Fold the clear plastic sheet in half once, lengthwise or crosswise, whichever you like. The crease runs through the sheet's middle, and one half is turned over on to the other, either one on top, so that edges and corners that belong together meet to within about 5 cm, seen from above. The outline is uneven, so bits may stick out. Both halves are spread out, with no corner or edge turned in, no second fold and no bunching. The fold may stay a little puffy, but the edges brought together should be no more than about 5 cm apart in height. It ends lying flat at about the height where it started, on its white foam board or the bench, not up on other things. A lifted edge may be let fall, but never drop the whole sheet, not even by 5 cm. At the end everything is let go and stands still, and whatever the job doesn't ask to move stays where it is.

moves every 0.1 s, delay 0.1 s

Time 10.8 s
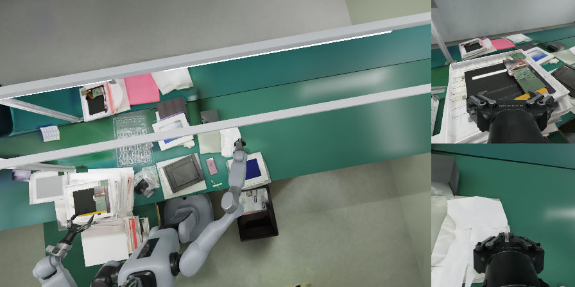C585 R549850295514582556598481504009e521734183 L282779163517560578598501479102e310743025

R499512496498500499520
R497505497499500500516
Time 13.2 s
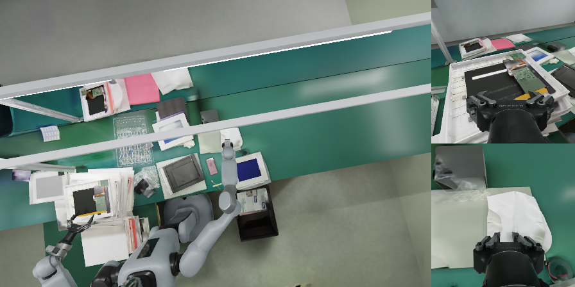C585 R521852287505592539600494502029e518728186 L282779163517560578598501479102e310743025

R489481486498498501500
R489467480497498502505
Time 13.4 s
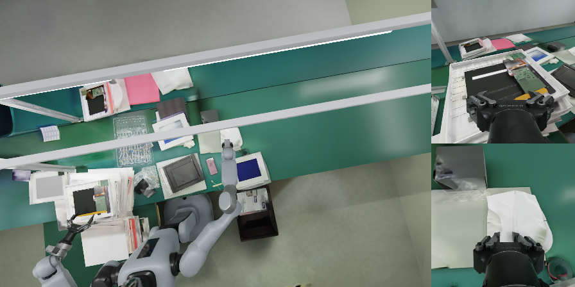C585 R521852287505592540600494503029e518728186 L282779163517560578598501479102e310743025

R496458483500499501505
R497454480501500501527
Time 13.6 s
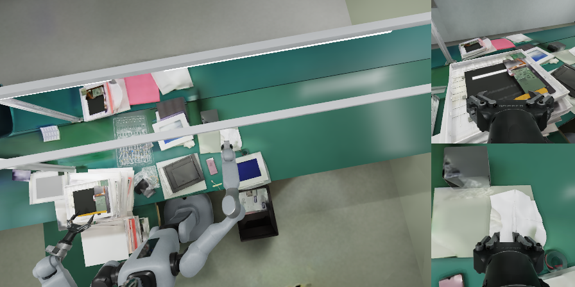C585 R519846282503593537600495504030e522722182 L282779163517560578598501479102e310743025

R495454473500499501524
R495453472500498501538
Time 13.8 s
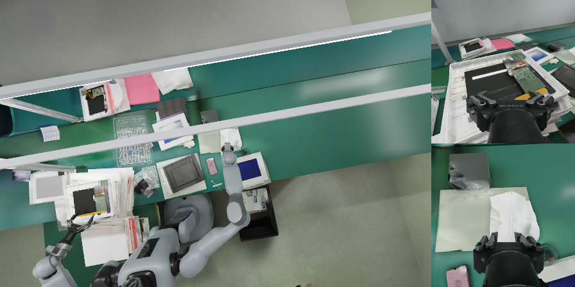C585 R520837278504593537600495503041e528716176 L282779163517560578598501479102e310743025

R495453472501499501527e524478461
R495453472501499501538e518474463
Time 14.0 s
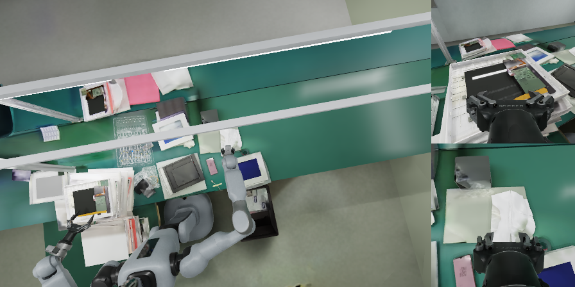C585 R521826271504593537600495503069e534711166 L282779163517560578598501479102e310743025

R495453472501498500526
R496471485501499500516
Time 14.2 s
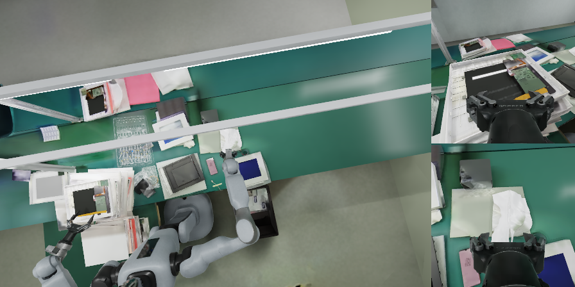C585 R520819266503593537600495503085e537707161 L282779163517560578598501479102e310743025

R496490496501499500505e499488496
Re497494502
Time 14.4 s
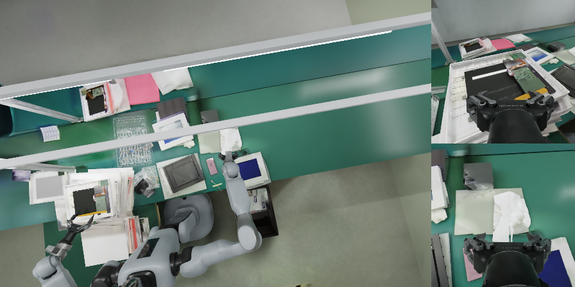C585 R520812262503593538600495503101e539702156 L282779163517560578598501479102e310743025

R498498501
R497497502
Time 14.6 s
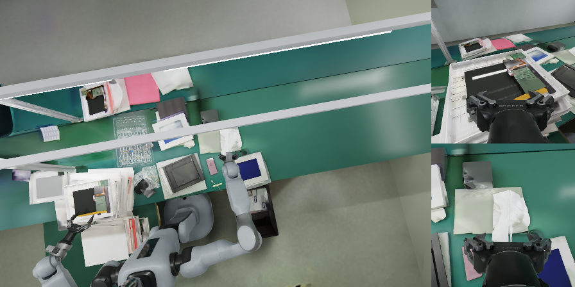C585 R520812262503593538600495503101e538701156 L282779163517560578598501479102e310743025

R497497502
R498498501
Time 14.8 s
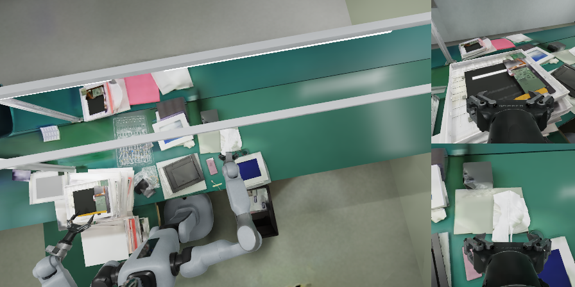C585 R520812262503593538600495504101e538701156 L282779163517560578598501479102e310743025

R498498501
hold
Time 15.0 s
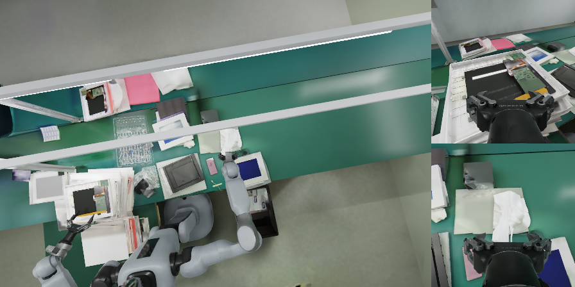C585 R520812262503592538600495504101e538701156 L282779163517560578598501479102e310743025

hold
hold
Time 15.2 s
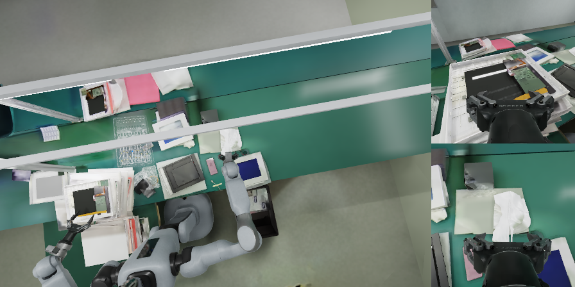C585 R520812262503592538600495504101e538701156 L282779163517560578598501479102e310743025

hold
hold
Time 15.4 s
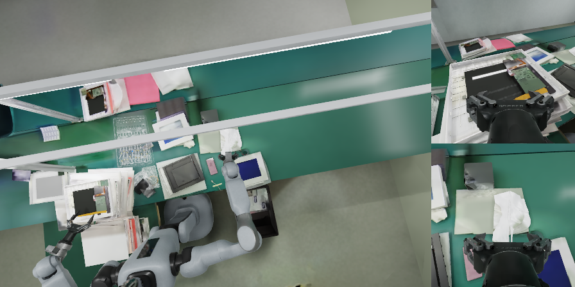C585 R520812262503592538600495504101e538701156 L282779163517560578598501479102e310743025

hold
hold
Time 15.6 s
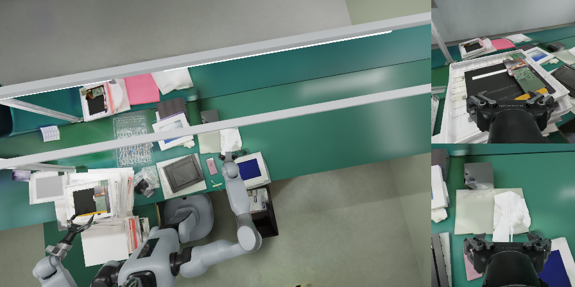C585 R520811262503592538600495504101e538701156 L282779163517560578598501479102e310743025

hold
hold
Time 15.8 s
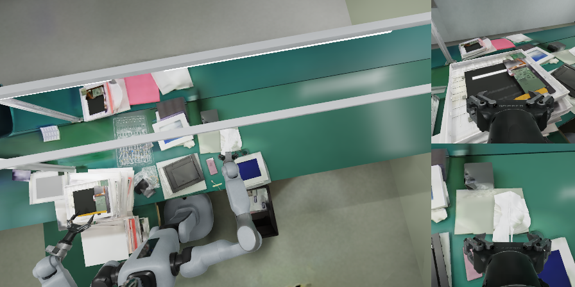C585 R520811262503592538600495504101e538701156 L282779163517560578598501479102e310743025

hold
hold
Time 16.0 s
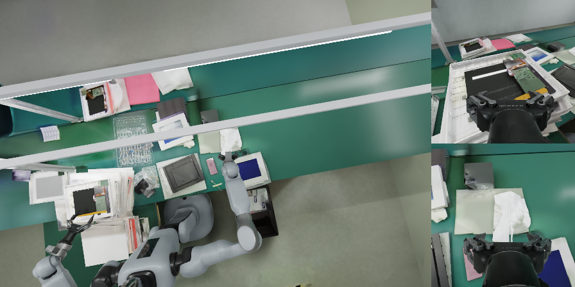C585 R520811262503592538600495504101e538701156 L282779163517560578598501479102e310743025

hold
hold
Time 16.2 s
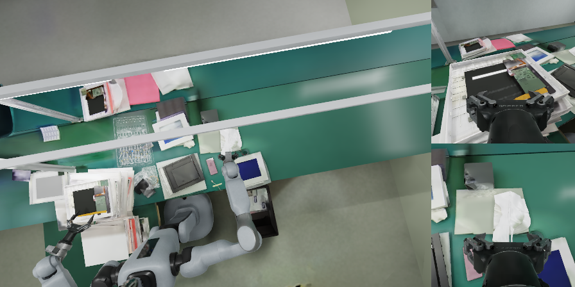C585 R520811262503592538600495504101e538701156 L282779163517560578598501479102e310743025

done
